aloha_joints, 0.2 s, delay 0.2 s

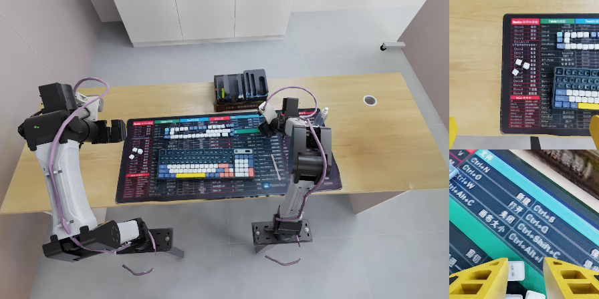R joints -9 111 62 -9 -28 -42, 443 -238 41, 53 40 -75, 65 -76 6, 27. L joints 13 76 99 -83 5 11, 272 298 321, 49 3 -87, 2 -100 -2, 94. Camera -123 -48 936, 45 -1 -89, -6 -100 -1
[0.235, 1.328, 1.721, -1.454, 0.089, 0.198, 1.00, -0.153, 1.931, 1.084, -0.164, -0.497, -0.730, 0.28]

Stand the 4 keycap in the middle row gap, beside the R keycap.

[0.235, 1.328, 1.721, -1.454, 0.089, 0.198, 1.00, -0.153, 1.941, 1.084, -0.178, -0.519, -0.739, 0.27]
